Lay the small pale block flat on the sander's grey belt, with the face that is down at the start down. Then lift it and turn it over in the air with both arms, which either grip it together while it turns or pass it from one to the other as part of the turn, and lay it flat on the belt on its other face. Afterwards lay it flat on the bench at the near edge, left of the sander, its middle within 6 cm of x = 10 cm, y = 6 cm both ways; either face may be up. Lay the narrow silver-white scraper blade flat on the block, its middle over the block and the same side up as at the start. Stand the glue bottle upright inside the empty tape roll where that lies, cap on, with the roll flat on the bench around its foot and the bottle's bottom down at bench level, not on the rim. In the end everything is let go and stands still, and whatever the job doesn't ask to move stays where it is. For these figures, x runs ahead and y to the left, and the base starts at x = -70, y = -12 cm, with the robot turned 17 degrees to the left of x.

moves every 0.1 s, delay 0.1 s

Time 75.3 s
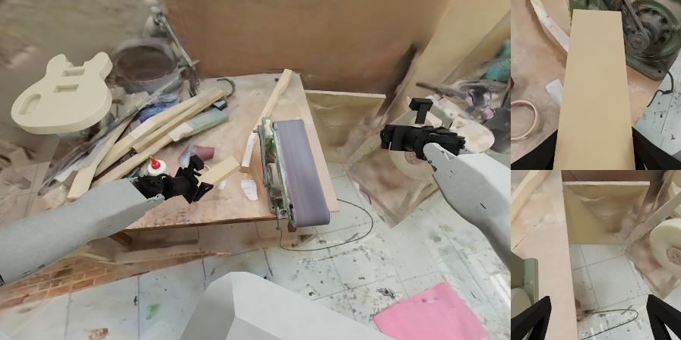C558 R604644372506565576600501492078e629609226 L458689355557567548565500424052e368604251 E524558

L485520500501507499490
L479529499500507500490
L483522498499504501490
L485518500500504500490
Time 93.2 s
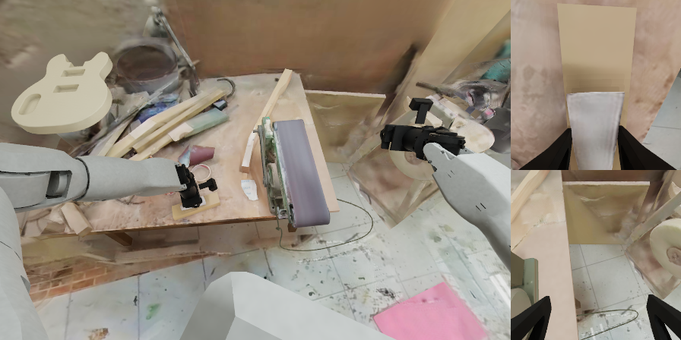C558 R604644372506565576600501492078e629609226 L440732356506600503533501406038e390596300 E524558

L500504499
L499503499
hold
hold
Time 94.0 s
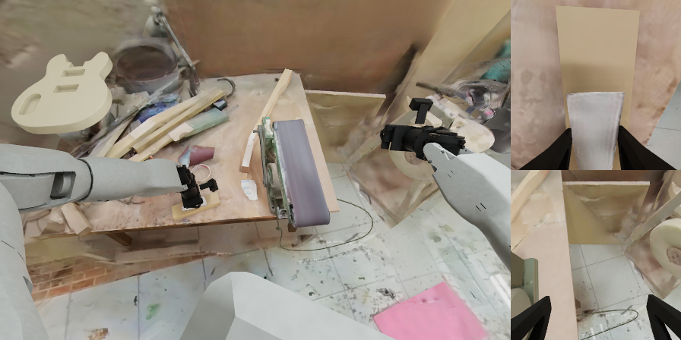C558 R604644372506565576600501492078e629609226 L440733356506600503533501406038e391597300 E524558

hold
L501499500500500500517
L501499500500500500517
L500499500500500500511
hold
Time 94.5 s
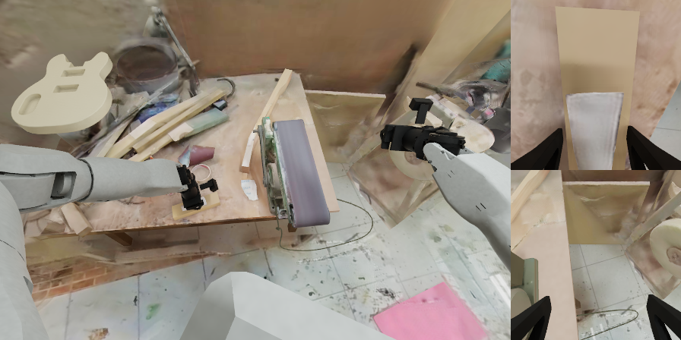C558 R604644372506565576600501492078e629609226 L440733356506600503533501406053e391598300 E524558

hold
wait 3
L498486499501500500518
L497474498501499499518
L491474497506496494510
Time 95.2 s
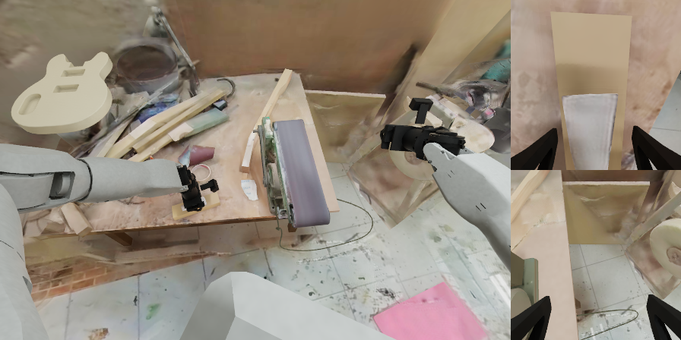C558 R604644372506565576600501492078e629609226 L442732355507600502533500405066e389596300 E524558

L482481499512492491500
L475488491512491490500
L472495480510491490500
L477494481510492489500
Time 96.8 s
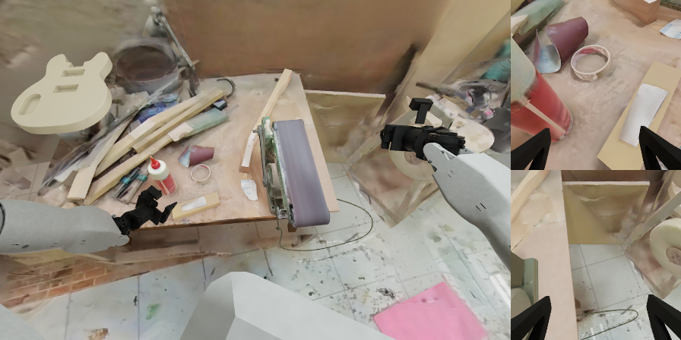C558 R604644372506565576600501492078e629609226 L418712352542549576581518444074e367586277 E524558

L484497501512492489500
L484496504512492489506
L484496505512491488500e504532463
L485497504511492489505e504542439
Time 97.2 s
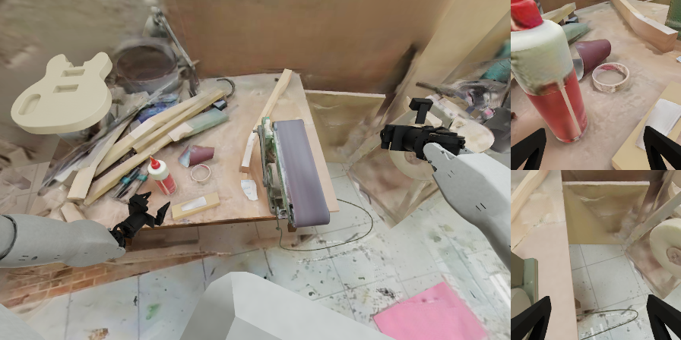C558 R604644372506565576600501492078e629609226 L411711353539529587589513456082e369593274 E524558

L482497500511492489500e507550423
L475500495512491488500e514559408
L470502491510491490500e514554412
L464502489510489490500e518553413
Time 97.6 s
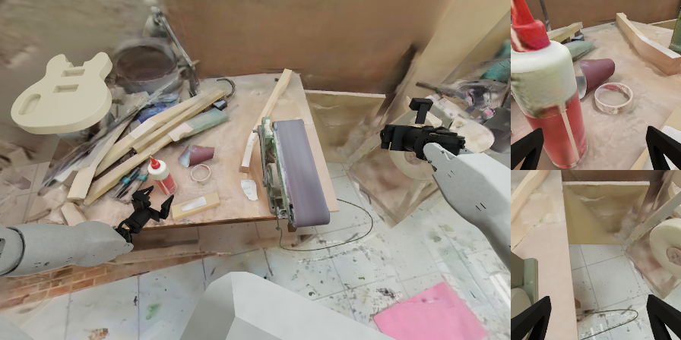C558 R604644372506565576600501492078e629609226 L415709358539519590591509458085e370601266 E524558

L457501488510488491500e522552413
L453501487510488491500e527551416
L452502485509488492500e532550421
L454505482508488492500e536547429
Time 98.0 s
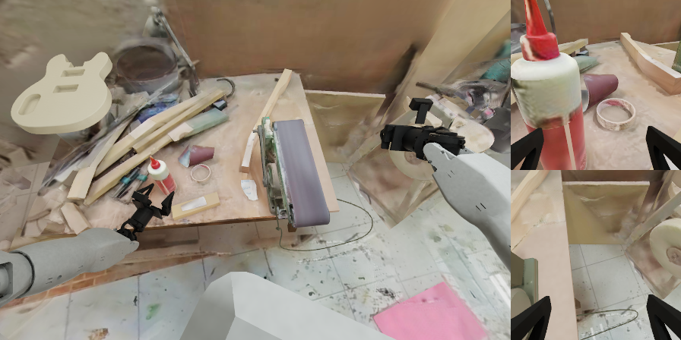C558 R604644372506565576600501492078e629609226 L413707361537508593593504463085e375612253 E524558

L461507481505490494500e533538441
L470508482503492497500e525526457
L480508484501495498500e516515472
L493509487
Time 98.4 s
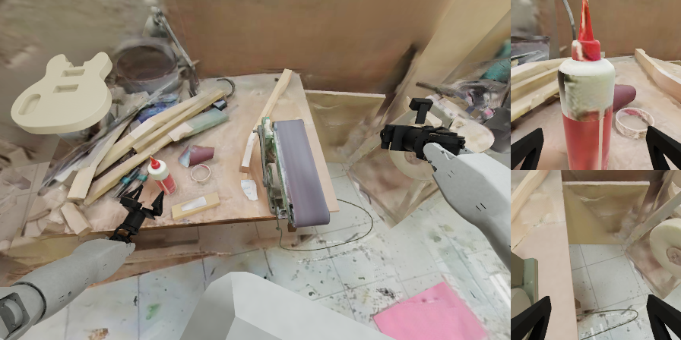C558 R604644372506565576600501492078e629609226 L403707359528499596596501472085e382622239 E524558

L503504494
L501497502
L500495505
L501496504
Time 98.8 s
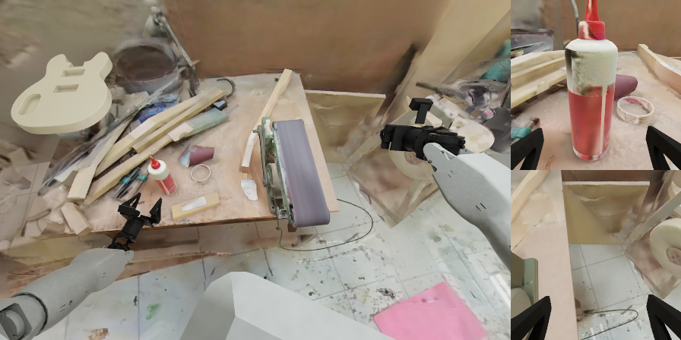C558 R604644372506565576600501492078e629609226 L403710354528501596596499472085e384624235 E524558

L501496503
L500496502
L500498501
L500498501
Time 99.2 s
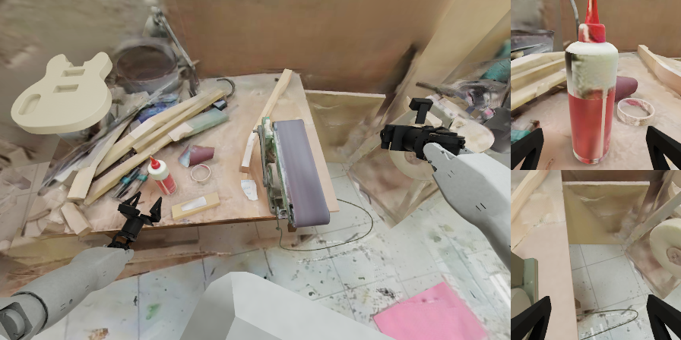C558 R604644372506565576600501492078e629609226 L402710355528500596596500472085e384624236 E524558

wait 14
L502498512
L504498525
L507497537e524517514
L509495541e529520515
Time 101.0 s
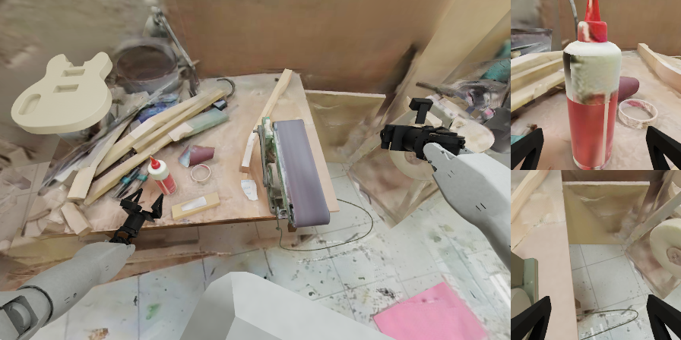C558 R604644372506565576600501492078e629609226 L403710361529501596596501471085e386625239 E524558

L510500527
L515505522
L511503527
L504501522e521510511
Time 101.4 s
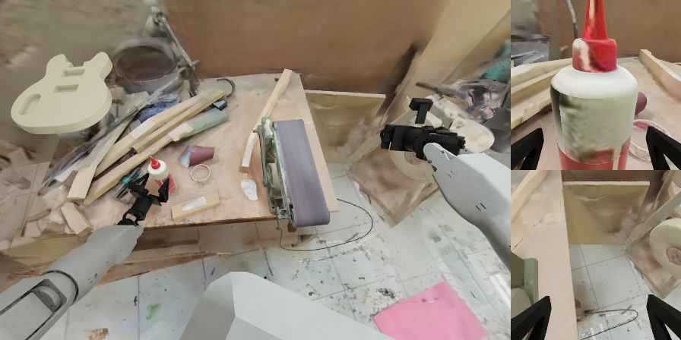C558 R604644372506565576600501492078e629609226 L407709375529500596596500471085e395631246 E524558

L505495516e519509504
L505499507
L505505500499500500494
L501505496498500500494
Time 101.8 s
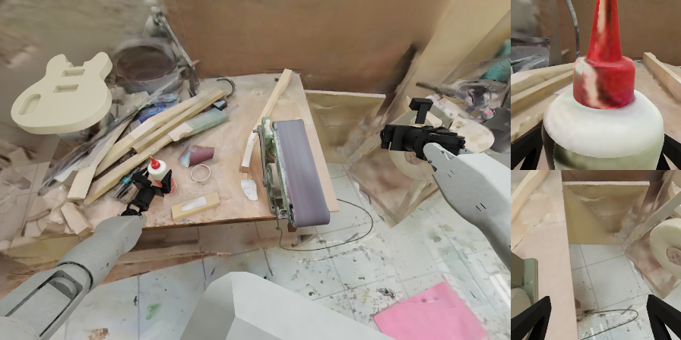C558 R604644372506565576600501492078e629609226 L408707382528498596596500472084e400634250 E524558

L500502497499500500489
L499501497500500500489
L499500498500500500489
L499500499500499500489
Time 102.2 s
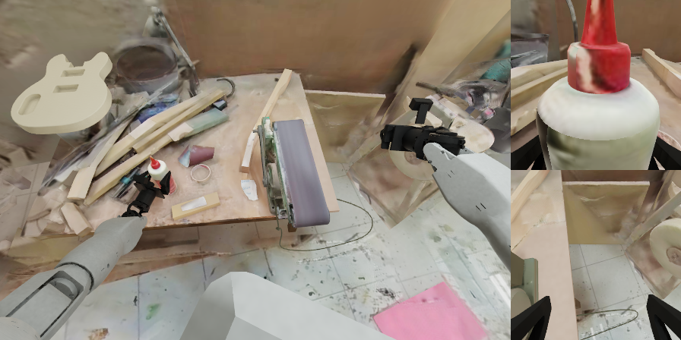C558 R604644372506565576600501492078e629609226 L409708381529500596596500471068e401634249 E524558

L499500499500499500489
L499499499500499500489
L500499499500500500489
L500499499500500500489
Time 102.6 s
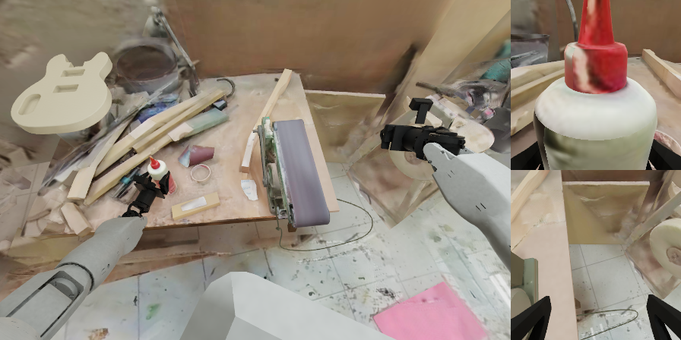C558 R604644372506565576600501492079e629609226 L409708381528500596596500472060e401634249 E524558

L500500499500500500494
L500499499500500500494
L500487499499500500494
L500475500500500500505
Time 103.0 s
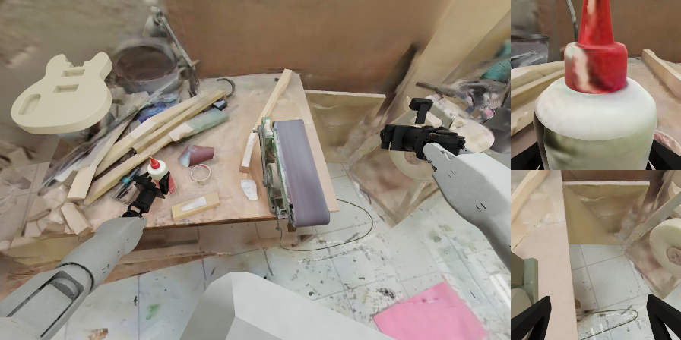C558 R604644372506565576600501492078e629609226 L409708381527500596596500473060e400634248 E524558

L502467498e484491479
L497457503503501501500e485491480
L497465507504499499500
L505478506504502499500
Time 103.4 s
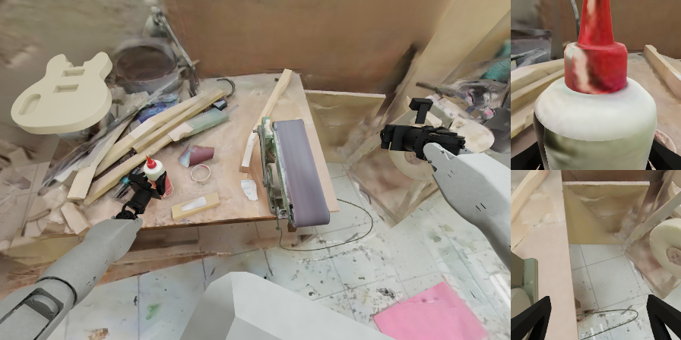C558 R604644372506565576600501492079e629609226 L407702378527504596596500473060e395632241 E524558

L504488505503501500500
L502488506
L501487506503500499500
L502486506503501499500
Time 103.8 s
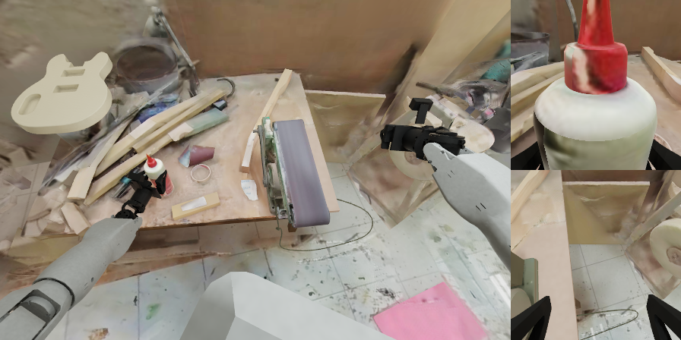C558 R604644372506565576600501492078e629609226 L409701378528504596596500472060e394631240 E524558

L501488506
L500490505
L499493504
L499495502
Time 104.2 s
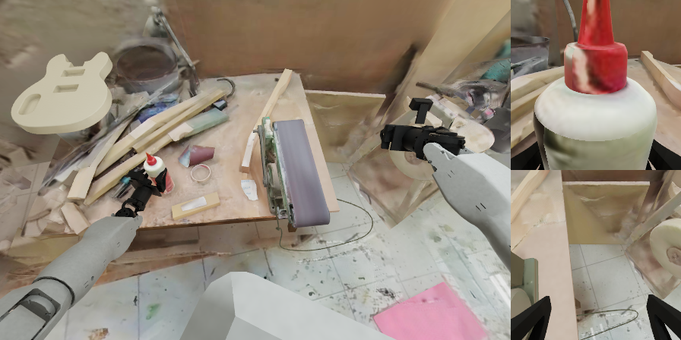C558 R604644372506565576600501492079e629609226 L409699379528502596596500472060e394631240 E524558

L500497501
hold
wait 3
L511499506500504500500
L523499512500508500500
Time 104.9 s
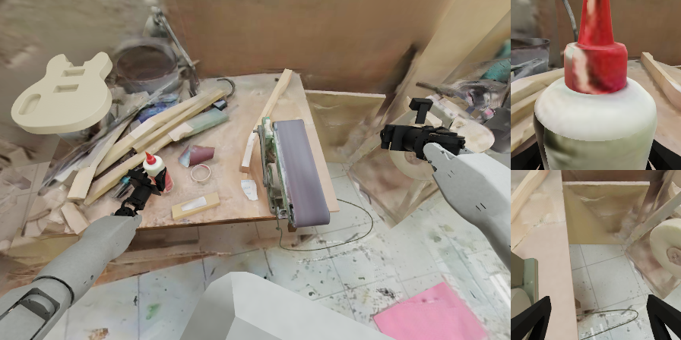C558 R604644372506565576600501492079e629609226 L409698379528502596596500472060e394631241 E524558

L531497519500511500500
L531495523501511500500
L527495523501510500500e518506524
L526496522500510500500e520506524
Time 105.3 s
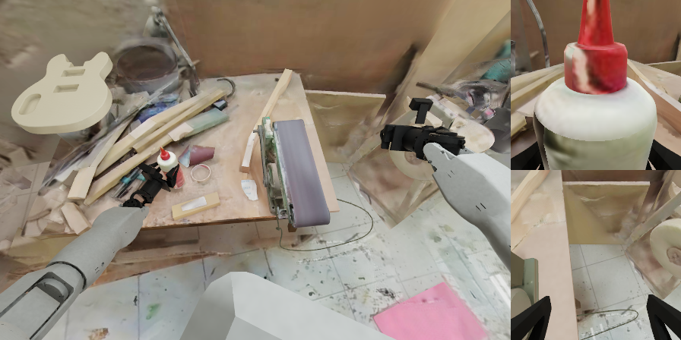C558 R604644372506565576600501492079e629609226 L422698385545502589589500455060e398633249 E524558

L529500519499510499500
L531502516499510500500
L520501511499506500500
L515502510500504500500
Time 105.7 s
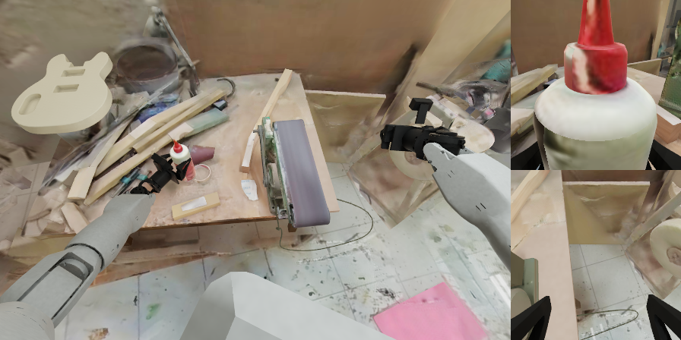C558 R604644372506565576600501492079e629609226 L433698392557501582582500443060e404634259 E524558

L512505509499504500500
L514507508499505500500
L514503507499504499500e518502514
L512502507500503499500e517503511
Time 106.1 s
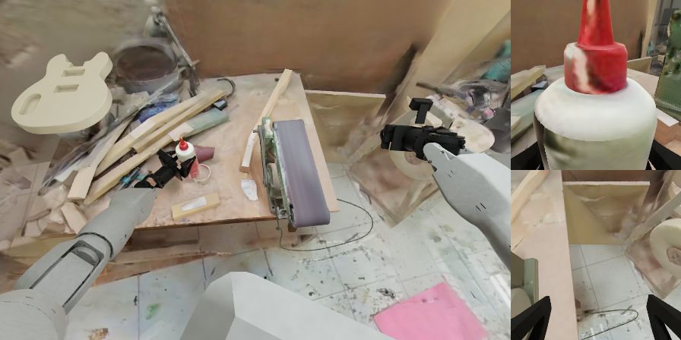C558 R604644372506565576600501492079e629609226 L437699395563502578578501437060e408635265 E524558

L510503505
L510505502499502499500
L508503502499503500500
L507503504
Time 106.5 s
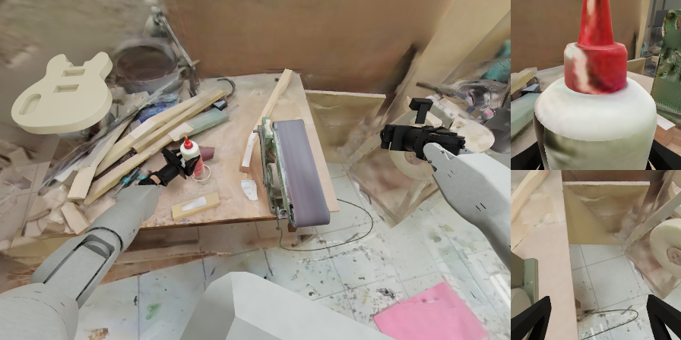C558 R604644372506565576600501492079e629609226 L440700397566501575575501434060e413635268 E524558

L507501505499502499500
L505500503
L503500501
hold
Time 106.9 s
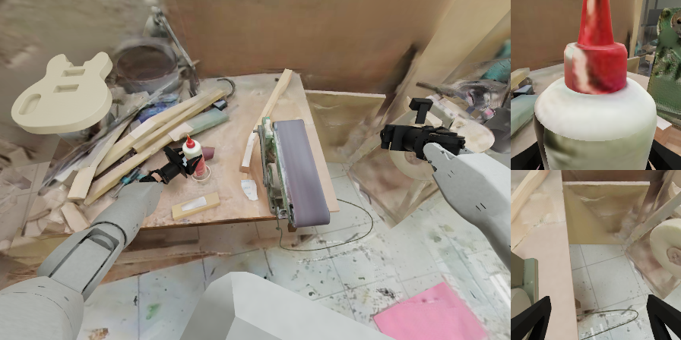C558 R604644372506565576600501492079e629609226 L442700398568501573573501432060e415635272 E524558

L501502499
L502502498
hold
hold
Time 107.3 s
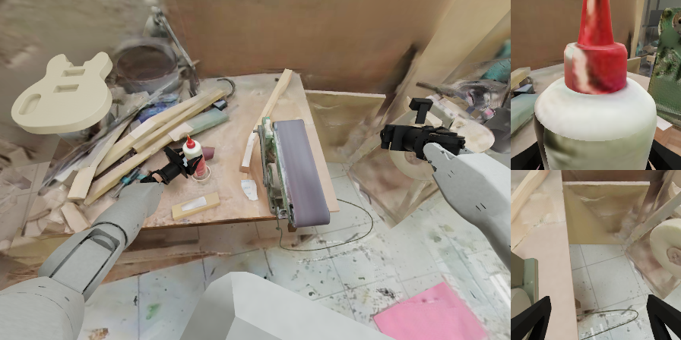C558 R604644372506565576600501492079e629609226 L442701398568501574574500432060e415635271 E524558

hold
L500498500
L500498500
L500498500
L500498500
L500498500
L500498500
L500498500
L500498500
L500498500
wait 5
L500498501
hold
hold
L500502501
L501507502
L502509502
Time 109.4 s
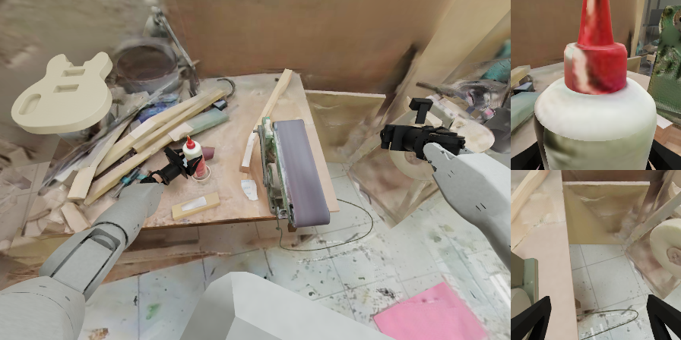C558 R604644372506565576600501492079e629609226 L442702398568502574574500432060e416635272 E524558

L504509502
L504506501
L503508500
L503508499
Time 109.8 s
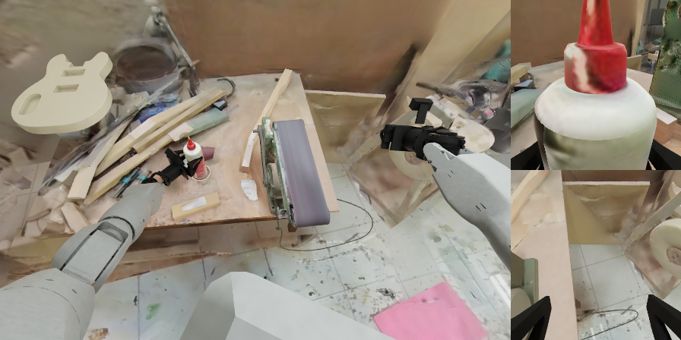C558 R604644372506565576600501492079e629609226 L442705399567502574574500433060e419635276 E524558

L502506500
L503503501
L503503500
L503505499
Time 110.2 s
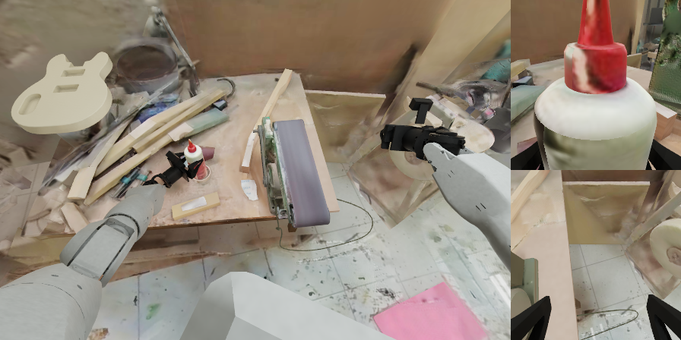C558 R604644372506565576600501492079e629609226 L442708398568501574574500432060e423635279 E524558

L503507498
L502506498
L502504498
L502505496
